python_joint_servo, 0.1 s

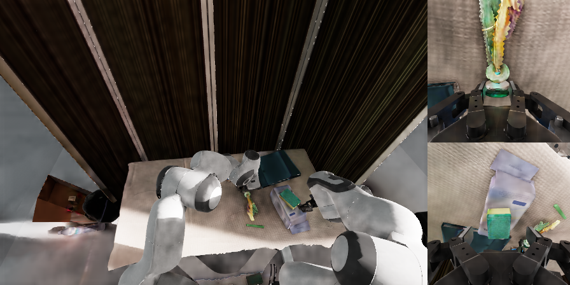R joints -13 -19 -11 -166 49 153 33, 366 -365 165, 38 27 -88, -58 82 0, 85. L joints -16 39 -20 -108 22 144 74, 519 -105 27, 1 1 -100, -22 98 1, 36. Camera -104 66 1131, 67 0 -74, -2 -100 -2
right.servo_j([-0.226, -0.333, -0.191, -2.889, 0.857, 2.673, 0.573])
right.gripper.move(0.085)
left.servo_j([-0.271, 0.680, -0.342, -1.885, 0.378, 2.506, 1.291])
left.gripper.move(0.036)

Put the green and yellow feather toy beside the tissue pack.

left.servo_j([-0.273, 0.707, -0.338, -1.861, 0.382, 2.513, 1.293])
left.gripper.move(0.000)
